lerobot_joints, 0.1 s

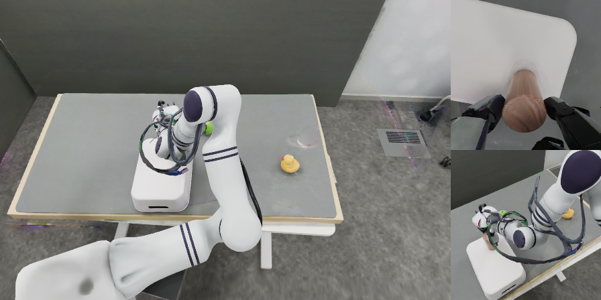R joints -55 87 -63 110 33 -55 138, 341 319 169, -1 0 -100, 92 39 -1, 43, tips 27 35 154, 28 104 159, 2 70 89, -17 70 84, -36 71 81. Camera -200 -18 1003, 55 12 -83, 22 -98 0
{"j1.pos": -54.6, "j2.pos": 87.0, "j3.pos": -63.2, "j4.pos": 109.8, "j5.pos": 32.7, "j6.pos": -54.7, "j7.pos": 138.1, "grip.pos": 45, "thumb_x.pos": 27.3, "thumb_y.pos": 35.1, "thumb_z.pos": 154.0, "index_x.pos": 28.2, "index_y.pos": 104.3, "index_z.pos": 158.9, "middle_x.pos": 2.2, "middle_y.pos": 69.9, "middle_z.pos": 89.3, "ring_x.pos": -16.5, "ring_y.pos": 70.3, "ring_z.pos": 84.2, "little_x.pos": -35.9, "little_y.pos": 71.0, "little_z.pos": 80.8}

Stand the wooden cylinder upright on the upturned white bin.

{"j1.pos": -54.3, "j2.pos": 87.4, "j3.pos": -63.1, "j4.pos": 109.4, "j5.pos": 33.4, "j6.pos": -54.8, "j7.pos": 137.7, "grip.pos": 0, "thumb_x.pos": 27.3, "thumb_y.pos": 35.1, "thumb_z.pos": 154.0, "index_x.pos": 28.2, "index_y.pos": 104.3, "index_z.pos": 158.9, "middle_x.pos": 2.2, "middle_y.pos": 69.9, "middle_z.pos": 89.3, "ring_x.pos": -16.5, "ring_y.pos": 70.3, "ring_z.pos": 84.2, "little_x.pos": -35.9, "little_y.pos": 71.0, "little_z.pos": 80.8}
